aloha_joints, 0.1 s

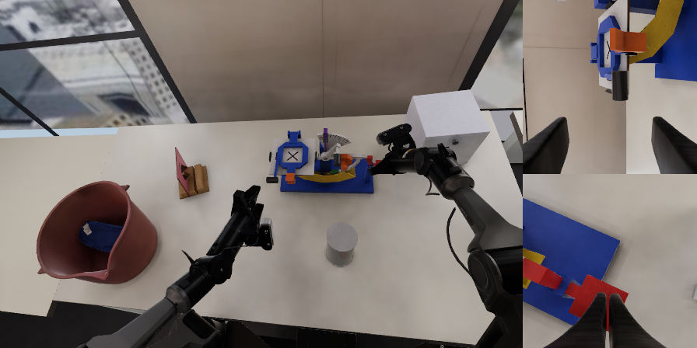R joints 14 110 -84 13 35 -21, 484 -167 139, 52 23 -82, 41 -91 0, 0. L joints -29 61 -25 -41 -18 119, 314 176 222, 91 -25 -33, -34 0 -94, 59. Camera -6 1 892, 50 22 -84, 12 -98 -18
[-0.499, 1.072, -0.435, -0.711, -0.316, 2.085, 0.60, 0.240, 1.923, -1.466, 0.235, 0.606, -0.363, 0.00]

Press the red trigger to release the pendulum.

[-0.499, 1.072, -0.435, -0.711, -0.316, 2.085, 0.60, 0.241, 1.936, -1.426, 0.265, 0.554, -0.393, 0.00]
